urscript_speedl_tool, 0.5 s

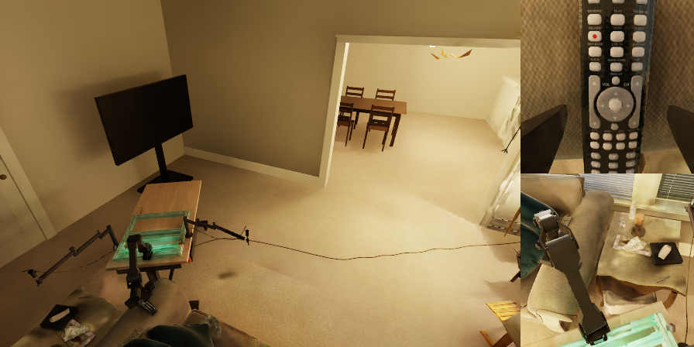R -764 1593 1059, 0 100 1, -53 1 -85, 68. Camera 1856, 0 51 86, 100 0 0

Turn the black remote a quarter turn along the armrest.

speedl(in_tool([-0.001, -0.002, 0.035, 0.00, 0.00, -0.01]), a=5)
rq_move(164)
